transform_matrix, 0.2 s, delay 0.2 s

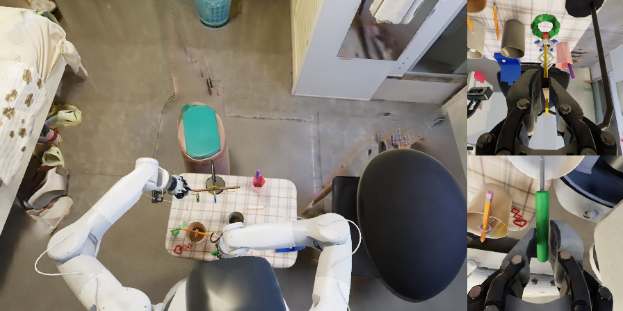R 235 53 152, -6 23 -97, -93 -36 -3, 13. L 455 198 246, 8 -50 -87, 99 15 0, 8. Camera 77 6 1433, 42 2 -91, 7 -100 2
right matrix: 0.355 -0.933 -0.061 0.235 -0.905 -0.359 0.229 0.053 -0.236 -0.026 -0.971 0.152; gripper: 0.013
left matrix: -0.133 0.988 0.077 0.455 0.855 0.154 -0.495 0.198 -0.501 0.000 -0.865 0.246; gripper: 0.008

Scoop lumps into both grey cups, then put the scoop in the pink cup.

right matrix: 0.274 -0.954 -0.121 0.244 -0.831 -0.298 0.469 0.029 -0.483 -0.028 -0.875 0.146; gripper: 0.000
left gripper: 0.000
